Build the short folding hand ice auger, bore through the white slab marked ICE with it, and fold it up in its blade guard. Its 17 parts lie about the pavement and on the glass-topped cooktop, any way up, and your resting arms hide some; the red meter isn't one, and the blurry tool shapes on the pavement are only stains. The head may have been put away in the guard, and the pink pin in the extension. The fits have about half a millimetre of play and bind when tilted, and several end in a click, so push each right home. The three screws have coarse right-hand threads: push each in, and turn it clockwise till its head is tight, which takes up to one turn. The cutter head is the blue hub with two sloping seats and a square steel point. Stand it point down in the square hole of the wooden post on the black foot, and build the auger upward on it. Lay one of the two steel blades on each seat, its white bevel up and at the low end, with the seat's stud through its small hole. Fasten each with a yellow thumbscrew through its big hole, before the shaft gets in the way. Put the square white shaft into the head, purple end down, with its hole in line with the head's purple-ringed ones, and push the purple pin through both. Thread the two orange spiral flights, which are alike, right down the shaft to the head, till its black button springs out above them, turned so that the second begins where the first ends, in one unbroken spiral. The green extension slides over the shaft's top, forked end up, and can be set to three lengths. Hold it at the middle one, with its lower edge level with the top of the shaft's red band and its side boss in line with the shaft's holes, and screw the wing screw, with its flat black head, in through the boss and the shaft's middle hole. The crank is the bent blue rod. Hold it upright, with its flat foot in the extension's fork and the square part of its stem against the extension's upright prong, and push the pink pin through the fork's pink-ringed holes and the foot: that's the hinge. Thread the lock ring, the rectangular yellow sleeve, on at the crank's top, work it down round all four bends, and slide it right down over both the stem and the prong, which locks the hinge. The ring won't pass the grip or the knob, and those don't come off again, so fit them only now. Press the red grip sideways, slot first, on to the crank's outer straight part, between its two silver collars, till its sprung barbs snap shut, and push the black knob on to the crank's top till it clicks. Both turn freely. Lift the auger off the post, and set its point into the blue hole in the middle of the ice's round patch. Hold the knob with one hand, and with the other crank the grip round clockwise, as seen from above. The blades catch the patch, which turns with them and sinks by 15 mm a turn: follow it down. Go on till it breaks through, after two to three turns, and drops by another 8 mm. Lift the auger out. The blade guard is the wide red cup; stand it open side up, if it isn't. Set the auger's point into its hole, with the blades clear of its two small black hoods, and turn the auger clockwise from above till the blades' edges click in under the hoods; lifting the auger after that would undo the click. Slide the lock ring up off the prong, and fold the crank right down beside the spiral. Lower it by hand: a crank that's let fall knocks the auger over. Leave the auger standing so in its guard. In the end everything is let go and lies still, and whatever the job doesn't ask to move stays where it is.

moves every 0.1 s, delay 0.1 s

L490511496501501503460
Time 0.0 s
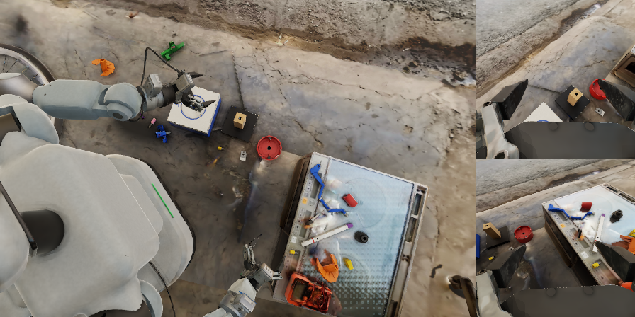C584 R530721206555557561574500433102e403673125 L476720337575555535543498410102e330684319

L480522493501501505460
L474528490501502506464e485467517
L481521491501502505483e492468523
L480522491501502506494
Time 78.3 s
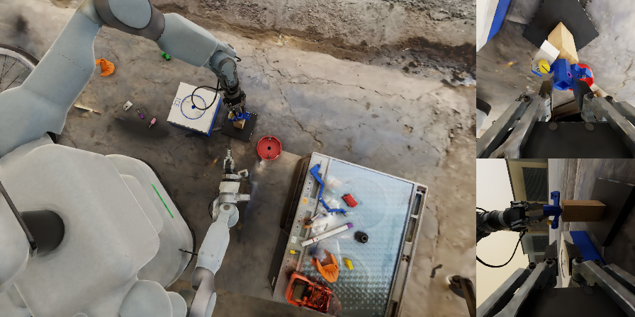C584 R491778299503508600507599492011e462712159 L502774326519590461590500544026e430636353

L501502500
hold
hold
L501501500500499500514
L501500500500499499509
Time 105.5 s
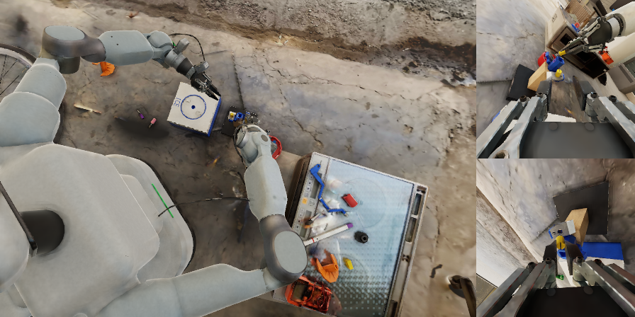C584 R509773323494584553446542427012e525663206 L479764343575528440470433432032e372680349

R500505500e503485514
R504504500
R503505500
R502505501e500490512
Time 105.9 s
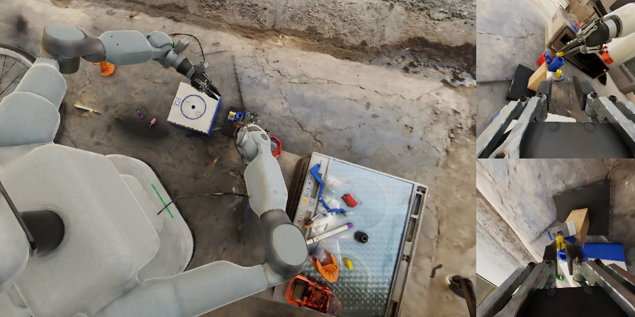C584 R509774324494584553446542427012e526660210 L479764343575528440470433432032e372680349

R500505501e500488514
R503505500
R503503500
hold
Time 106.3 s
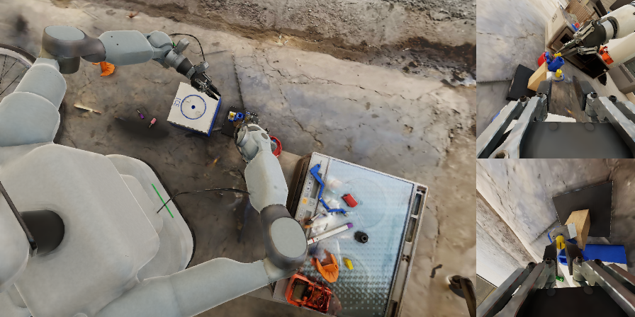C584 R509776325494584553446542427013e526657213 L479764343575528440470433432032e372680349

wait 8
R500501500
R500502500
R500503501
R501503502e499494509
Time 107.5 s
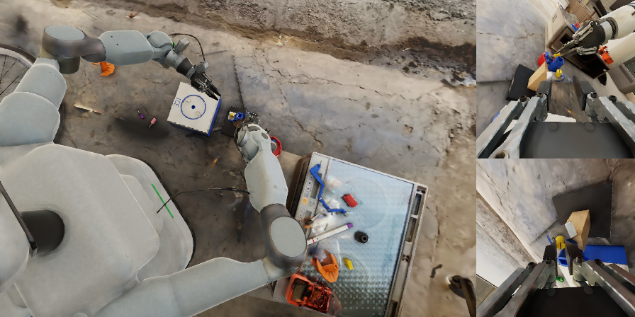C584 R509776325494584553446542427013e526658213 L479764343575528440470433432032e372680349

R501502501501510504490e499501501
R501501500502519508490
R501500499503523510490
R501500499503523510490
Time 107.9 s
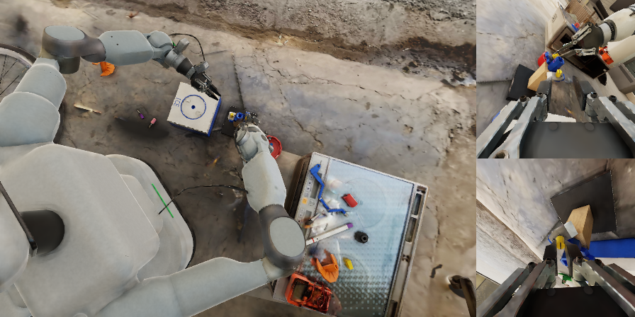C584 R509777325497583556430538439013e525660212 L479764343575528440470433432032e372680349

R501500500504523510490
R501500500504524510490
R501500500504524511490
R501500500504523511490
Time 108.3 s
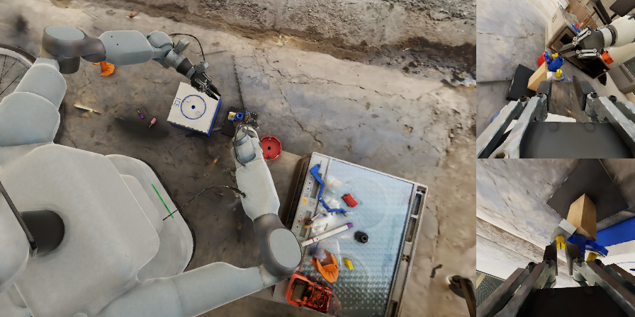C584 R509777325505580559409528469012e522670205 L479764343575528440470433432032e372680349

R501500500503523510490
R501500500503523510490
R501500500504523510490
R501500500504523510490
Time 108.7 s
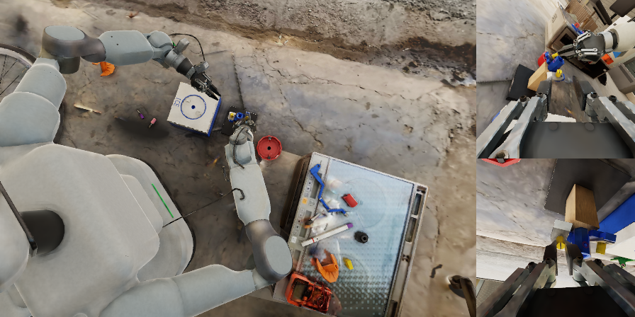C584 R509777326513579560401514503012e517680200 L479764343575528440470433432032e372680349

R501500500504523510490
R501499500504524510490e485519497
R501500500504524510490e485518499
R502499501503523510490
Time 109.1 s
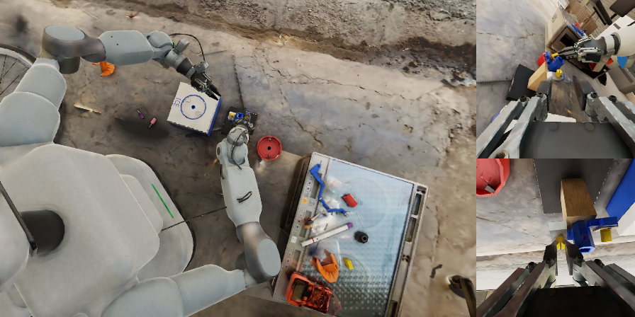C584 R509778325522578558407498537012e510690197 L479764343575528440470433432032e372680349

R502499501504523511490
R502499501504523510490
R502500500504523510490
R502500501504524510490
